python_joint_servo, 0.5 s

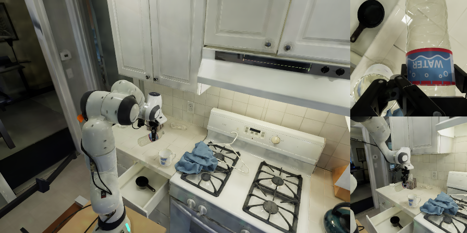R joints -42 4 52 -131 3 138 69, 533 107 177, 7 10 -99, 87 48 11, 59. Camera -342 -504 980, 76 39 -52, 46 -89 0
arm.servo_j([-0.741, 0.074, 0.911, -2.280, 0.052, 2.413, 1.202])
arm.gripper.move(0.059)

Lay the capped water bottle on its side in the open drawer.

arm.servo_j([-0.776, -0.019, 0.904, -2.433, 0.378, 2.393, 1.110])
arm.gripper.move(0.019)
